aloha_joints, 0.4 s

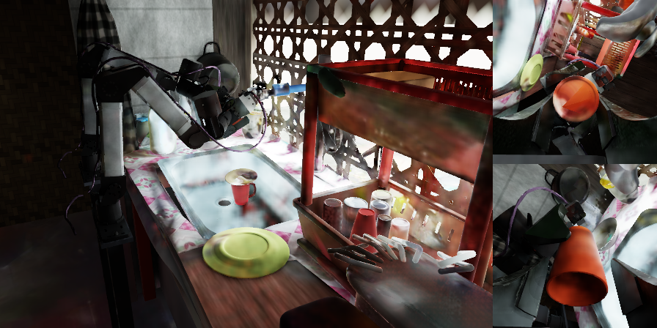R joints -5 95 44 66 -58 68, 391 -83 249, 59 80 13, 53 -25 -81, 86. L joints -19 95 69 5 35 -91, 404 -64 254, 53 -79 -30, 36 -11 93, 52. Camera -86 -1213 550, 42 83 -37, 89 -45 0
[-0.340, 1.667, 1.208, 0.081, 0.602, -1.586, 0.60, -0.086, 1.658, 0.765, 1.148, -1.011, 1.178, 0.98]

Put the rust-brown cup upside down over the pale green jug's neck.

[-0.314, 1.665, 1.204, 0.077, 0.608, -1.583, 0.12, -0.128, 1.646, 0.738, 1.181, -1.053, 1.200, 1.00]
